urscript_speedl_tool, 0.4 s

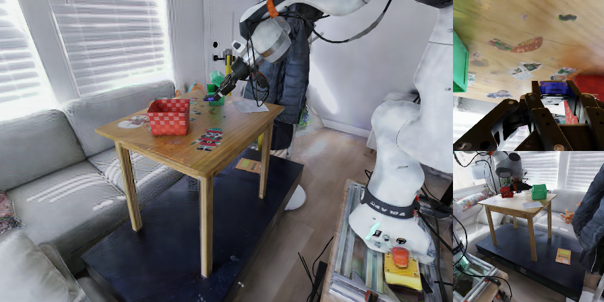R -35 286 886, -66 75 -3, 5 0 -100, 32. Camera 366, 0 52 85, 100 -1 0

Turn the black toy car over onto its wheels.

speedl(in_tool([-0.002, 0.001, -0.001, -0.01, 0.01, 0.02]), a=5)
rq_move(254)
